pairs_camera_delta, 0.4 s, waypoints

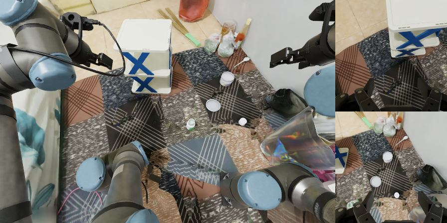R 396 -155 484, 8 1 100, 99 7 -8, 88. L -268 -181 572, 9 5 99, 99 14 -10, 88. Camera 790, -4 -47 -88

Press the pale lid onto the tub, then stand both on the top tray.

L: position x=+134 y=+37 z=+69 rotation rx=-5.6 ry=+0.7 rz=+12.6
